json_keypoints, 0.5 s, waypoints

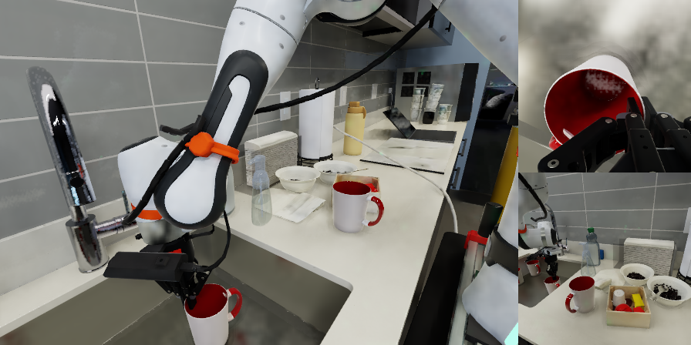R 487 273 94, -9 -6 -99, 88 47 -11, 10. Camera 94 462 519, 64 -69 -33, -74 -67 -4
{"arm": {"points": [498.0, 279.7, 213.1, 473.7, 265.8, 95.4, 499.6, 279.7, 92.2]}}

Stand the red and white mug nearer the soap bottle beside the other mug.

{"arm": {"points": [497.2, 277.9, 294.5, 475.4, 265.3, 176.7, 492.9, 274.6, 174.2]}}
